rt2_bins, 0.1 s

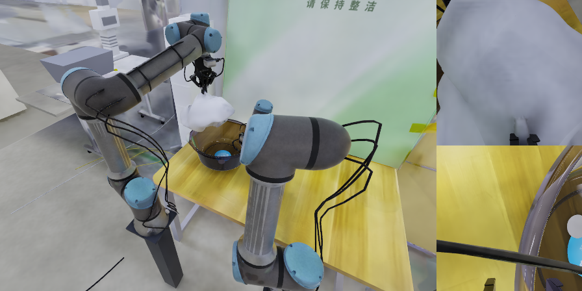R 485 36 139, 7 20 -98, 33 92 21, 47. L 499 284 434, 0 0 -100, -82 58 0, 9. Camera -330 -189 886, 69 33 -64, 43 -90 -1

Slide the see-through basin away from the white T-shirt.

0 128 128 128 128 128 128 233 128 128 128 128 128 128 255
